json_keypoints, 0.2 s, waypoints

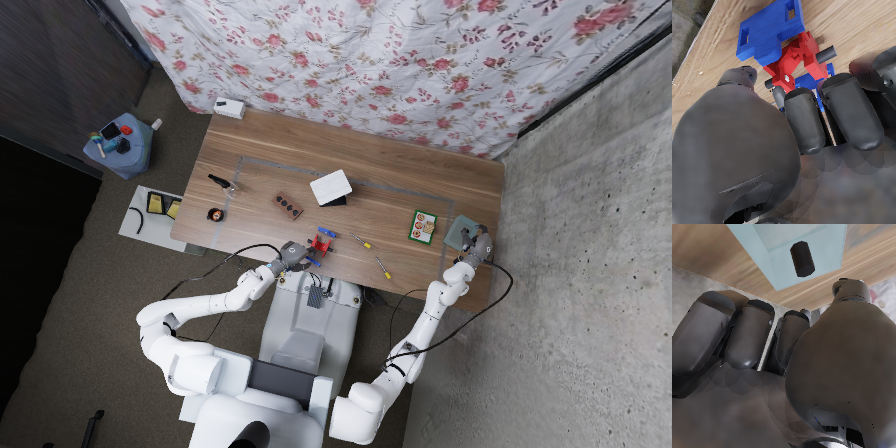R 659 -572 130, 60 22 -77, -40 92 -5, 35, tips -28 -148 235, -26 -192 234, 0 -139 141, 17 -145 132, 34 -150 121. L 372 41 116, -4 -30 -95, 100 -6 -3, 25, tips -40 151 233, -40 186 233, -8 139 139, 10 147 132, 30 150 125. Camera 310 -83 1305, 19 5 -98, 25 -97 0
{"right": {"points": [586.4, -598.5, 221.6, 669.6, -597.2, 130.9, 647.8, -546.7, 128.3], "thumb": [-28.5, -147.7, 235.0], "index": [-26.5, -192.3, 234.3], "middle": [-0.3, -138.9, 141.4], "ring": [17.4, -144.6, 131.6], "little": [34.0, -149.8, 121.2]}, "left": {"points": [377.5, 76.5, 230.5, 394.5, 39.1, 115.6, 349.8, 41.9, 116.8], "thumb": [-40.3, 151.0, 233.3], "index": [-40.2, 186.2, 233.0], "middle": [-8.4, 139.1, 139.3], "ring": [9.9, 146.7, 132.5], "little": [30.1, 149.7, 124.9]}}

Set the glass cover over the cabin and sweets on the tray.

{"right": {"points": [586.5, -598.9, 221.7, 669.6, -597.0, 131.0, 648.2, -547.5, 128.5]}, "left": {"points": [377.4, 76.2, 230.7, 394.4, 38.9, 115.8, 349.9, 41.7, 117.0], "middle": [-8.4, 139.1, 139.4]}}
